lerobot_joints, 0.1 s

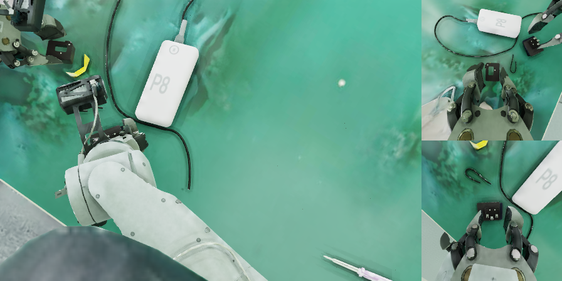R joints -46 -103 3 -67 -53 31 58, 282 242 38, 29 36 -89, 79 -62 1, 47. L joints 87 -27 -71 -72 78 -55 23, 348 396 80, 36 -67 -64, -88 -47 0, 32. Camera 201 0 1043, 16 11 -98, 55 -84 0
{"right_j1.pos": -45.5, "right_j2.pos": -103.4, "right_j3.pos": 3.4, "right_j4.pos": -67.2, "right_j5.pos": -52.8, "right_j6.pos": 31.2, "right_j7.pos": 57.9, "right_grip.pos": 39, "left_j1.pos": 86.6, "left_j2.pos": -27.5, "left_j3.pos": -71.0, "left_j4.pos": -72.5, "left_j5.pos": 77.6, "left_j6.pos": -54.6, "left_j7.pos": 22.7, "left_grip.pos": 26}

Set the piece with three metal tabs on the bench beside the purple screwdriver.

{"right_j1.pos": -45.6, "right_j2.pos": -103.3, "right_j3.pos": 3.5, "right_j4.pos": -66.9, "right_j5.pos": -52.5, "right_j6.pos": 30.4, "right_j7.pos": 57.8, "right_grip.pos": 15, "left_j1.pos": 86.6, "left_j2.pos": -27.5, "left_j3.pos": -71.0, "left_j4.pos": -72.5, "left_j5.pos": 77.6, "left_j6.pos": -54.6, "left_j7.pos": 22.7, "left_grip.pos": 16}
